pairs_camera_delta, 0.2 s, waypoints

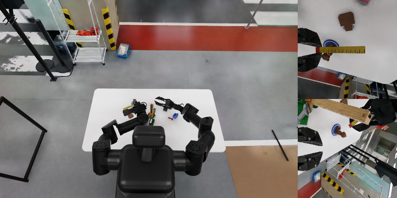R 63 8 1497, -79 -28 55, 36 -93 4, 17. L -119 50 1490, -20 -12 97, -30 -94 -17, 15. Camera 1384, 1 -54 -84

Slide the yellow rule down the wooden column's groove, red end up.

R: position x=-2 y=-1 z=-1 rotation rx=+0.1 ry=-0.2 rz=+0.0 grip=-1 | L: position x=+7 y=+5 z=-6 rotation rx=+5.4 ry=-3.7 rz=+6.5 grip=-15
